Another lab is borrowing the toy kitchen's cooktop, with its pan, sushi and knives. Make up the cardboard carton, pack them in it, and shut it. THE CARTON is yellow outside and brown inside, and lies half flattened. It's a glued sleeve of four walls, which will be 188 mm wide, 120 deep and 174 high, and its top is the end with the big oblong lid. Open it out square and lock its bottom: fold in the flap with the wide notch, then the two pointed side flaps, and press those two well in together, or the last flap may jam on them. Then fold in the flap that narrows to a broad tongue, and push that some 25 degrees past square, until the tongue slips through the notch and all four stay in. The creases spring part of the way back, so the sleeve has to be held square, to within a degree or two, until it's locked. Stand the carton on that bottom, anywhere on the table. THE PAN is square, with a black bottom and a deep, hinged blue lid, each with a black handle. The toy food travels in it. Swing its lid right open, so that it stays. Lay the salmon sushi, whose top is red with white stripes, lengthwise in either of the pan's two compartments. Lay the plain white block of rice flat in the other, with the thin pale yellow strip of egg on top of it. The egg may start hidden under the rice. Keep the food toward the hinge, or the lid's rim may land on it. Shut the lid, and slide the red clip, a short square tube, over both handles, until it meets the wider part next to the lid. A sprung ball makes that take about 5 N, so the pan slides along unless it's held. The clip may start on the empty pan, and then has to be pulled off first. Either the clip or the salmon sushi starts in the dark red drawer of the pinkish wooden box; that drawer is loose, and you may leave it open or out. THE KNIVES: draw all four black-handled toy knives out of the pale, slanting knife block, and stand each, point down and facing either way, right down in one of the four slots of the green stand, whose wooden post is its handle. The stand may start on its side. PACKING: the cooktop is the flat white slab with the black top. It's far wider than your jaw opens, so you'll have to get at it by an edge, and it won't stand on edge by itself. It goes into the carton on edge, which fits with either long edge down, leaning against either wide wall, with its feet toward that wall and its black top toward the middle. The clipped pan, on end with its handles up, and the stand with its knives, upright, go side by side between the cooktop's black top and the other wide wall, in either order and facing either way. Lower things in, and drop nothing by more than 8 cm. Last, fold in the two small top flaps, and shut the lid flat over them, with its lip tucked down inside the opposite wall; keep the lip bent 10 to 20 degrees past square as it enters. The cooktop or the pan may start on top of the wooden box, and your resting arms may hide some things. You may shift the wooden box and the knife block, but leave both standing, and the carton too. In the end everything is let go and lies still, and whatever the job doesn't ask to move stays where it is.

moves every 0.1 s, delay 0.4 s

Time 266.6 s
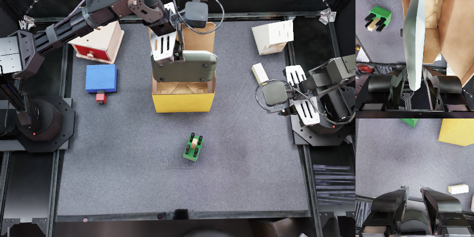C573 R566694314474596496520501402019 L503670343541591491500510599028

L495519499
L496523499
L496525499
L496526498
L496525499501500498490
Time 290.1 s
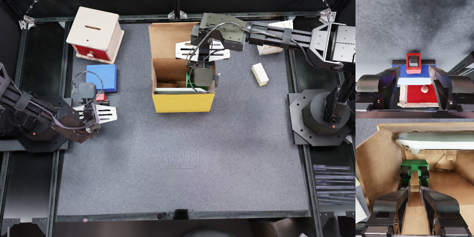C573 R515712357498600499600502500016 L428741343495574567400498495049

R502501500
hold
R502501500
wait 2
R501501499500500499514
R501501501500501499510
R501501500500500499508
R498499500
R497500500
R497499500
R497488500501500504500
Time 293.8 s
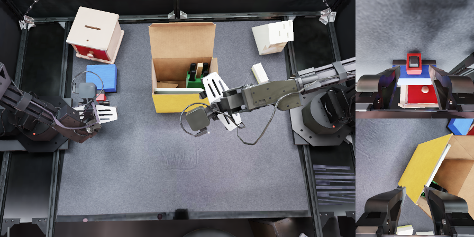C573 R516701321461589525544542421030 L428742343496574567400498495049

R510506473490512514500 L500504504
R511507473489511514500 L500502501
R511507473488511514500
R512508474488510513500
R510508475487509511500
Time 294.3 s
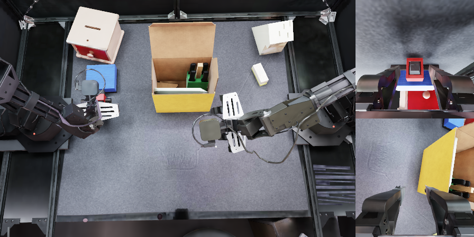C573 R520705308450583524515535408034 L428746347495574567400498495049

R508506478488507510500
R506506482491505508500
R504503489495502505500
R500505493497502503500
R498506495497502502500
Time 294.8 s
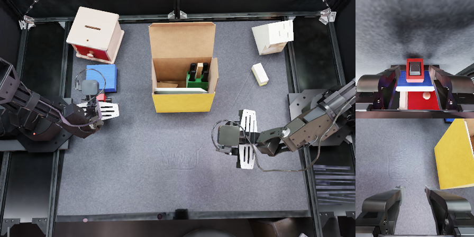C573 R526709296440578517491515402034 L428746347495574567400498495049

R497508494498503502500
R497509493498502501500
R498509494498502501500
R498509495499501501500
R498509495499501501500
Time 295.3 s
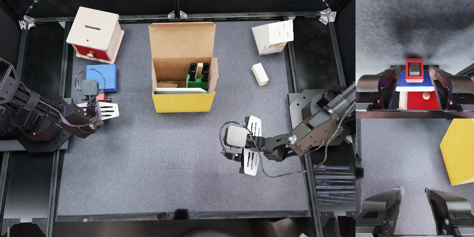C573 R527711292436576514484504401034 L428746347495574567400498495049

R498506496 L501500500500501500460
R498503498 L500500500500501500460
R499503499 L500499501500500500464
R499502499 L500500500500500500473
R499502499 L500500500500500500473
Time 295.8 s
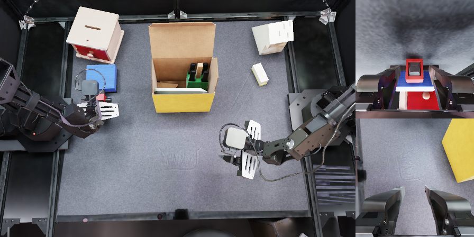C573 R527713290436576514479500402034 L428746347495574567400498495042

R498502500 L500499500500500500473
R500503499
L500498500
L500498500
hold
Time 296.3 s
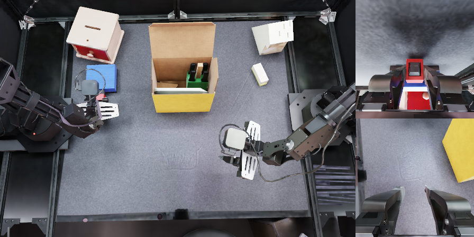C573 R527714290436575514479500402034 L428746347495574567400498495027

hold
hold
hold
hold
hold
hold
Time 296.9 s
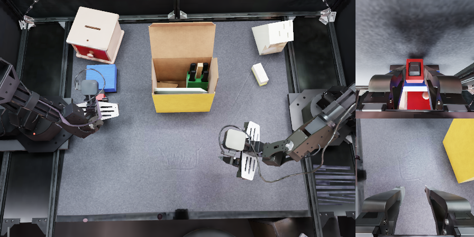C573 R527714289436575514480501402034 L428746347495574567400498495027

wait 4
L500489500
L500479500
L500472500
L502469500
L504468499500505499490
L505467499500510498490
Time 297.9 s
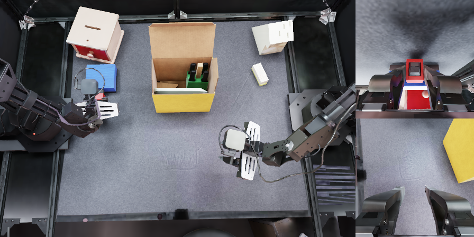C573 R527714289436575514480501402034 L427744347495574567400497495028

L506466498500516498490
L506466497500520499490
L504466498501522499490
L504465499501522499490
L504465496501523499490
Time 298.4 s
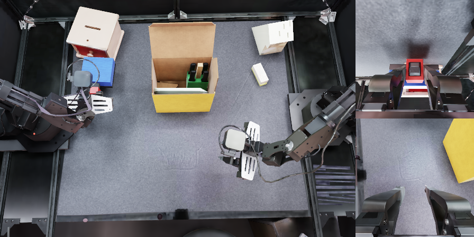C573 R527714289436575514480501402034 L427731348500575567400497503028

L504465493501523499490
L505469482501523498490
L506471472500523498490
L506478462500523498490
L506482458500523498490
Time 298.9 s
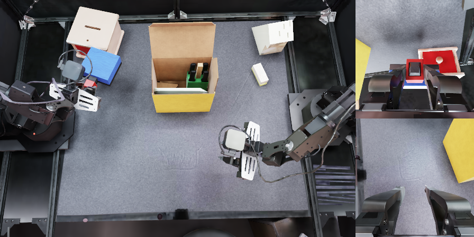C573 R527714289436575514480501402034 L428716347522575563406497535028

L504488455500523499490
L503491454499523499490
L504493467499515498490
L505494467499514498490
L507494461500516498490
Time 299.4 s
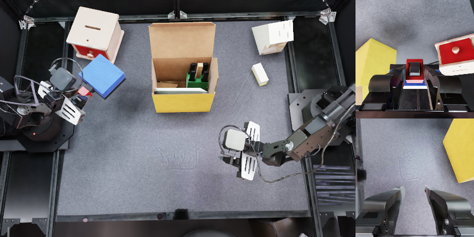C573 R527714289436575514480501402034 L428708334541575552424497565028

L507495464500515499490
L510495462500515499490
L513495459499515498490
L513496460500515498490
L518495460500516498490
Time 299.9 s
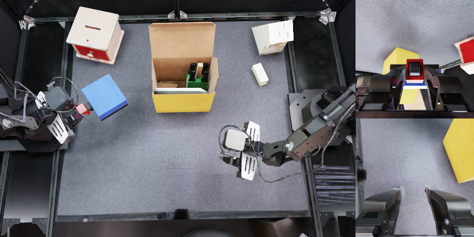C573 R527714289436575514480501402034 L429707319553575539443497582028

L524495460500517499490
L526495461499516499490
L532495466499514498490
L537495469499514498490
L541495470499515498490
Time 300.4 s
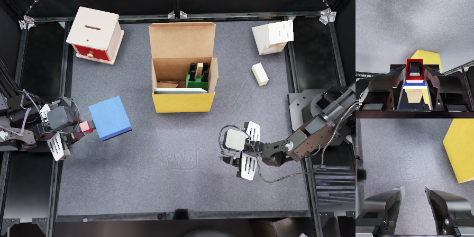C573 R527714289436575514480501402034 L434707305560575527462497592028

L529494477499510498490
L532494483498509498490
L538494486499511498490
L547494488498511498490
L534494490498507498490
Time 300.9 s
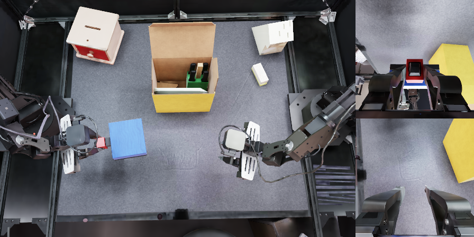C573 R527714289436575514480501402034 L446708294564575514482497598028

L533493493497507498490
L538493495497509498490
L547493499497509498490
L536492498496506498490
L535494499496506497490
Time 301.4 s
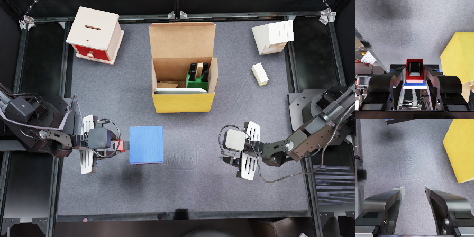C573 R527714289436575514480501402034 L459708291565576506495496600028

L539496499497507497490
L546497504497506497490
L535495502496504497490
L531503500496503497490
L531512498496504497490
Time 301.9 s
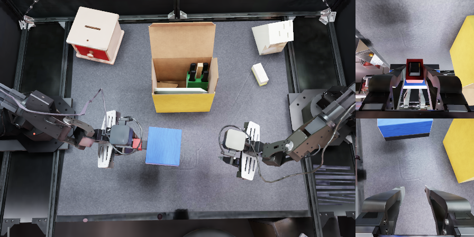C573 R527714289436575514480501402034 L472709293565576498507496600028

L535519501497505497490
L528523502497503496490
L520526499496502496490
L511532496497502496490
L507522495498501497490
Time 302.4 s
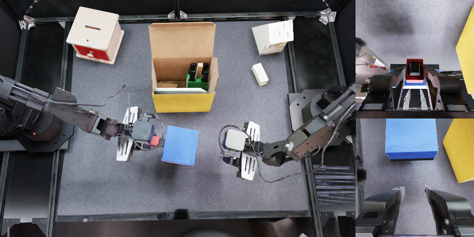C573 R527714289436575514480501402034 L484715296563577492515497599028

L506519497498501497490
L507519497497501497490
L505519497497501497490
L506513498498500497490
L506508497499500497490
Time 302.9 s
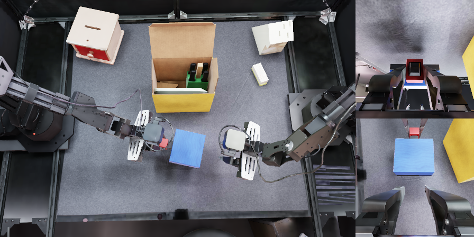C573 R527714289436575514480501402034 L488729297564576489519498598028

L506507498
R493508502 L505510498
R486516503 L506511498499499497490
R481522506 L506512498499498497490
R480523508 L506512497499498497490
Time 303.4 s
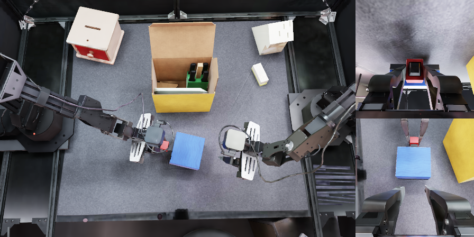C573 R527714289436575514480501402034 L488737297564576488520499598028

R480523507 L505512497498498498490
R479523506 L505512496499499497490
R485514504 L504507496
R485510504 L503501496
R485509503 L503499496
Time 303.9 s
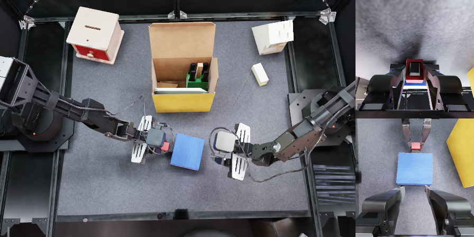C573 R521722290436575513481501402034 L489744298564576489519498598028

R485511503 L502499496
R488505504 L503499496
R489503503 L502499495
R490503502 L501499496
R490504502 L502499497
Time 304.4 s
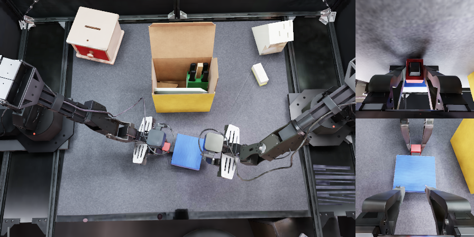C573 R516730291436576514481502402034 L489746298565575489518498598028

R490503503 L501499498
R490502503 L501499498
R490503502 L501499498
R491502503
R493499501
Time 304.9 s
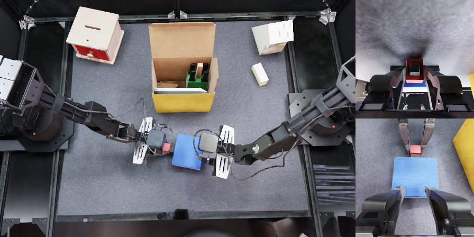C573 R513733292436576514481502402034 L490747297566574489518498598028

R495498501
R496497501
R496496501
R495496501
R497497502
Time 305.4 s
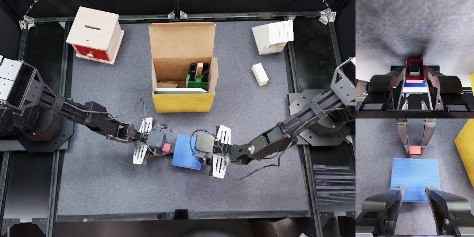C573 R511735292436576514481502402034 L490747297566574489518498598028

R499499501
hold
hold
hold
R500502500
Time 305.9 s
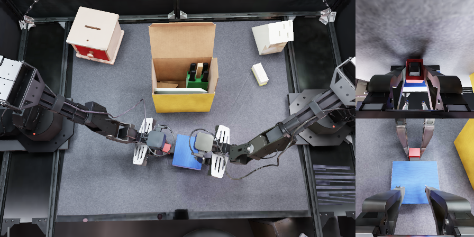C573 R510735293436575514481501402034 L490746297566574489519498598028

R500505500
R499507501
R501510502
R501510502
R502511502
R502512503
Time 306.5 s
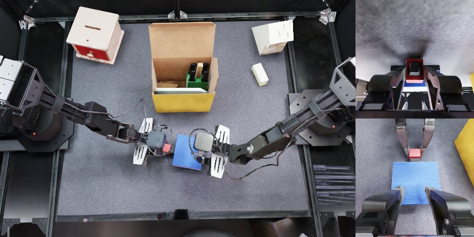C573 R509735292435575513480500402034 L490746297566574489519498598028

R504513503
R504514503501498498500
R505514503
R505513504
R505514505
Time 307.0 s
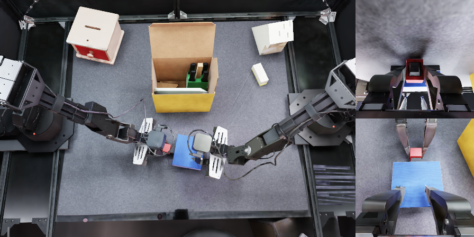C573 R508737292435575513480499402034 L490746297566574489519499598028

R505513504
R505514504
R500500500500500500500
R500500500
hold
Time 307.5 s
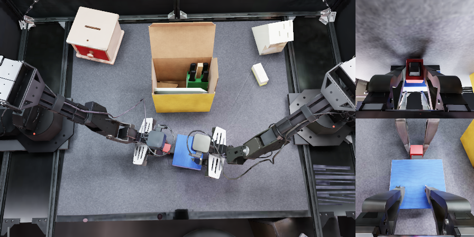C573 R507740292434574512481499402034 L490746297566574489519499598028

hold
R501501501
R501502501
R501503501
R501505500
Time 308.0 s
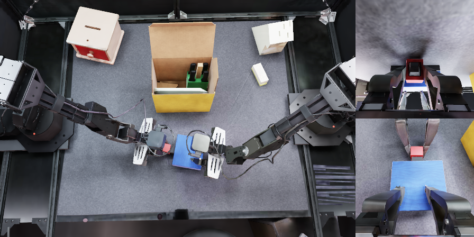C573 R507740292434574511481498402034 L490746297566574489519499598028

R501507501
R502508501
R502507501 L495500502
R503507501 L490500502
R504508501 L487499503
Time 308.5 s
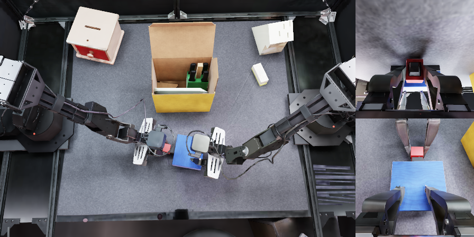C573 R507740292433574512481498402034 L490746297566574489519499598028

R504508501 L484499503
R504508501 L483500504
R505508501 L483499503
R505506501 L484499503
R504506500 L484498503
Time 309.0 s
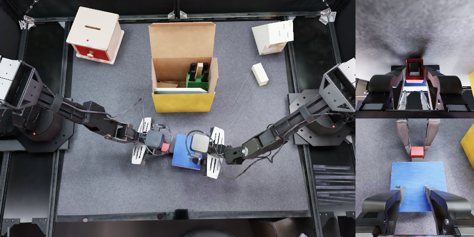C573 R506740292433573512481499402034 L488746297567574489519498598028

R505507501 L489498502
R505507500 L490498501
R505507500 L491498502
R505507500 L490498501
R505508500 L489499502
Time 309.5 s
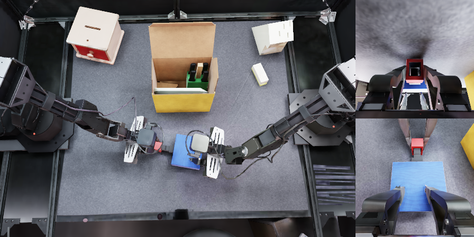C573 R506740292433573512481499402034 L482747298566574489519498598028

R505506500 L489499501
R505507501 L488499502
R505507501 L491499500
R505508500 L495499500
R505507500 L497499499
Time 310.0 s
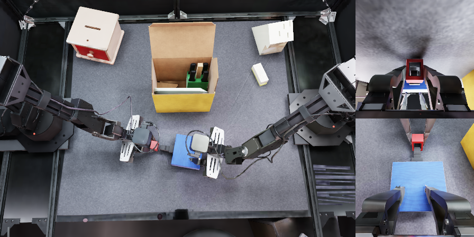C573 R506740292433573512481499402034 L479747299566574489519498598028

R505506501 L497499499
R505507500 L497499499
R505507500 L497499499
R505507501 L498499499
R505507501
R505507501
R504507501
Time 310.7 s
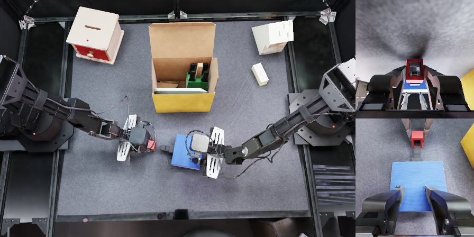C573 R506740292433573512481499402034 L477746299566574489519498598027

R504507501
R505501501 L494500501
R504495501 L487499502
R504490500 L483500503500500499490
R503485500 L482500503
R501485500 L488500502
R498482498 L489500502
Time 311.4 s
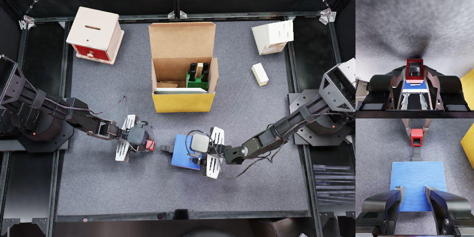C573 R506740292433574512481499402034 L475746299566574489518499598027

R498483498 L490500501500501499490
R497481497499499503500 L490501502
R496483497499499503500 L492501501
R496486497499499503500 L493502501
R497490497 L492504501
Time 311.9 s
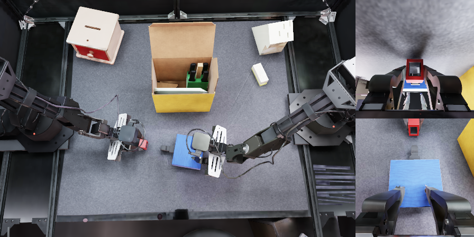C573 R508739293436576513480500402034 L469745300567573489518499598027

R497490497 L492504501
R497490498 L493505501
R497490498 L496503500
R497492497 L497503500
R498495498 L499502500501500500517
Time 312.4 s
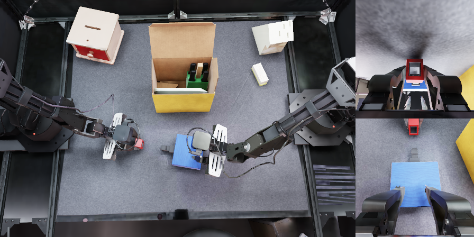C573 R508736293435575512481499402034 L466746301568573488518499598027

R499498499 L499502500500500500517
L499502500500500500515
L499503501
L499503501
L499502501
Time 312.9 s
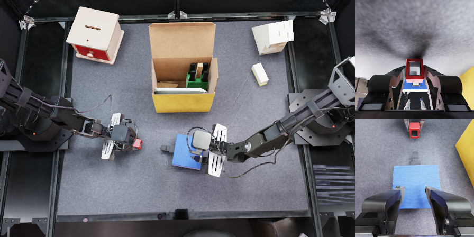C573 R507734293434574512481498402034 L465746301568572488518499598035

hold
hold
hold
hold
hold
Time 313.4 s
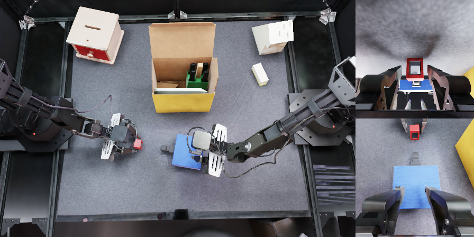C573 R507734293434574512481499402034 L464747301568572488518499598043

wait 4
R494500502506503496500 L493493502500500498500
R486500505511506492500 L486485503499501496500
R483503507511509487500 L482477505498500493500
R483506508509511483500 L481475506496499493500
R483506508505512481500 L482477517494493495500
R484506510502512480500 L485479527492488497500
R489505508500509486500 L491487525494489499500
R489505508497508486500 L494491528495488500500
R487505507495507483500 L496493533495485501500
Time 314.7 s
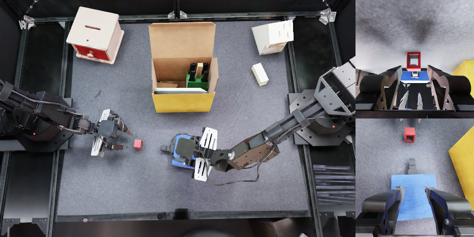C573 R501733294446580527475516404034 L458740303573567487516501599043

R485505508492506481500 L498495543495481503500
R485505510490505481500 L500496544496480505500
R485504508487502482500 L501495544497480505500
R486504506485501483500 L504493543498480504500
R486504505484498485500 L502492544498480504500
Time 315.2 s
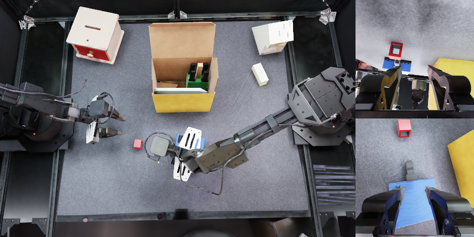C573 R495733295471591530471522407034 L454734316576565496495512599043

R487505505483497486500 L500492544498480504500
R491503504489498491500 L501493530498486502500
R495511503490498492500 L497492530499486501500
R497519500490496491500 L494492534500483502500
R498515500492497493500 L495493528500486501500
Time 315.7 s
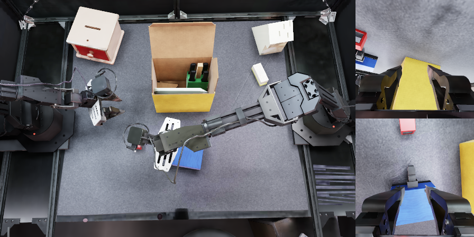C573 R489735297496599513478512403034 L452734335568571514465515592043

R499507503496500496500 L492492529502486502500
R499501503 L488491531503485502500
L490492527504488502500
L486492527505488501500
L482491529505486501500
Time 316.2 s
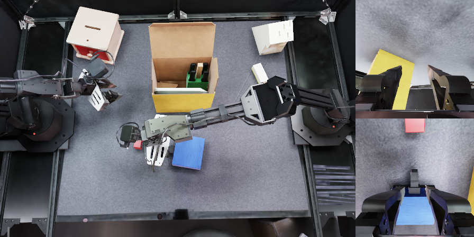C573 R487740297509600501484502401034 L448733348561575526444518581043

R500500502 L483493525504488501500
L478496524504486502500
L472497525503484502500
L478498520503488503500
L476498522503485503500
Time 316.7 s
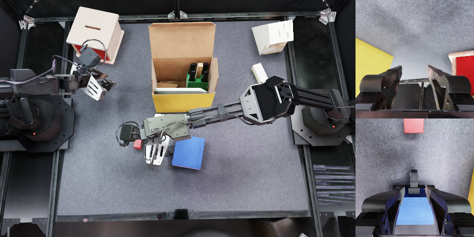C573 R487740297509600500484501401034 L440731359553575541428514567043

L473497524504483503500
L479497519504488502500
L479498519504488503500
L481499519503488504500
L480500519503488504500
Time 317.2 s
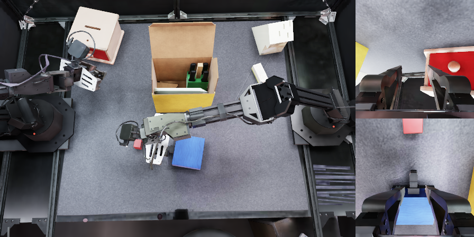C573 R487740298509600500483501401034 L430730368541574553415511551043

L486498515503492503500
L490500514502493504500
L493502513500494505500
L494502513500494505500
L496500513500495504500
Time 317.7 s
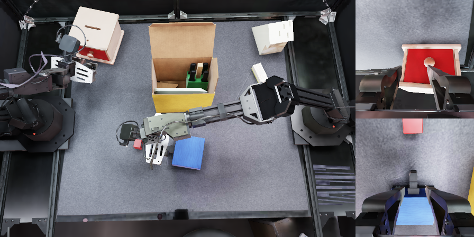C573 R487740298509600499483501401034 L422729375529573562407507535043

L498499513501495503500
L498499513501495503500
L497500512501495504500
L498498510501497503500
L500496508
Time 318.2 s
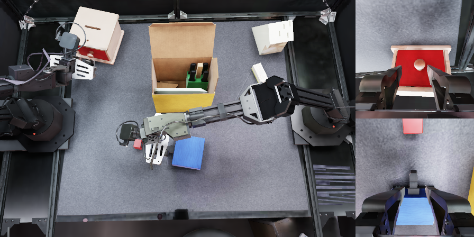C573 R487740298509600499483501401034 L418732378520575563404502528043

L500496507
L501496506
L502495506
L502495505
L502496504
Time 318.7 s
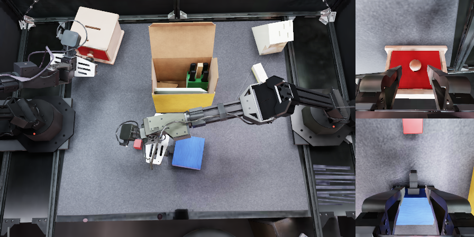C573 R487740298509600499483501401034 L417733380515576563403500524043

L500498502
hold
hold
hold
hold
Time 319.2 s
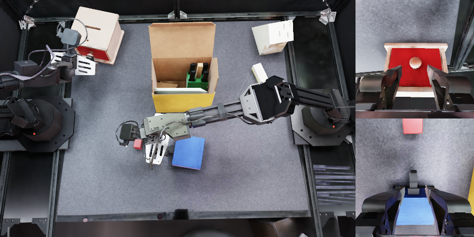C573 R487740298509600499483501401034 L417732381515576564403500523043

R500505500
R502511500
R502514500
R503513500
R502511499
R502508501
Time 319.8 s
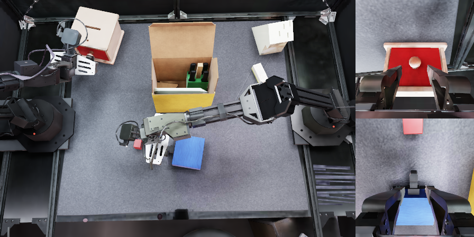C573 R487741298509600499483501401034 L417732382514576564403499523043

R502508500
R502509500
R502510500
R502510501
R501507501
